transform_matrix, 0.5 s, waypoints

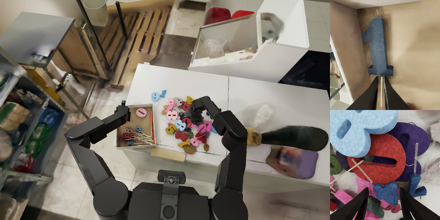R 529 -140 31, -8 -2 -100, 98 19 -8, 48. L 489 341 15, 2 24 -97, 10 -97 -23, 10. Camera 6 22 1140, 46 3 -89, 8 -100 1
right matrix: -0.192 0.978 -0.077 0.529 0.981 0.191 -0.023 -0.140 -0.008 -0.080 -0.997 0.031; gripper: 0.048
left matrix: 0.995 0.097 0.020 0.489 0.089 -0.967 0.237 0.341 0.042 -0.234 -0.971 0.015; gripper: 0.010

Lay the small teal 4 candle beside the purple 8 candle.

right matrix: -0.188 0.979 -0.077 0.531 0.982 0.187 -0.017 -0.135 -0.003 -0.079 -0.997 0.031; gripper: 0.029
left matrix: 0.995 0.099 0.018 0.488 0.092 -0.965 0.244 0.342 0.041 -0.241 -0.970 0.014; gripper: 0.000
